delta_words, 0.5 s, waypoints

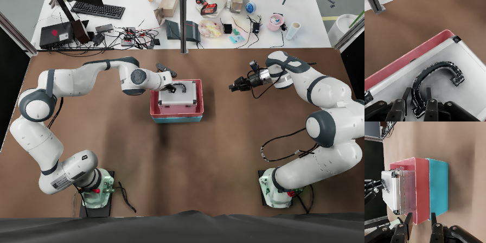R 283 1067 638, -82 57 -3, 57 82 2, 31. L -73 1069 646, 36 86 36, 80 -9 -59, 26. Camera 1315, -1 93 37, 100 1 0

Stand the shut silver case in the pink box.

R close 1 L up 44 away 2 tipaway 0 open 7
